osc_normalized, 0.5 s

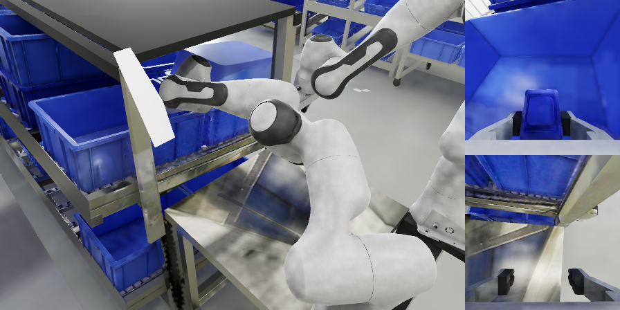R 509 -198 208, 14 2 -99, 8 -100 -1, 66. L 845 174 196, 47 37 -80, 21 -93 -31, 41. Camera -106 695 843, 58 -54 -61, -68 -73 0

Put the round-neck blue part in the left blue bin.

[0.000, 0.000, 0.000, 0.000, 0.000, 0.000, -0.70, -0.022, 0.008, -0.148, -0.010, 0.118, -0.014, 1.00]
